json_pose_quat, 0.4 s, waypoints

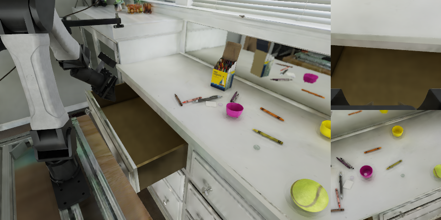R 242 297 -10, 73 11 -67, 8 -99 -8, 42. Camera 30 -409 400, 48 68 -56, 82 -58 0
{"arm": {"position": [0.242, 0.297, -0.010], "rotation": [0.052, -0.915, -0.019, -0.401], "gripper": 0.042}}

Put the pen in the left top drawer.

{"arm": {"position": [0.312, 0.158, 0.053], "rotation": [-0.003, -0.927, -0.004, -0.376], "gripper": 0.039}}
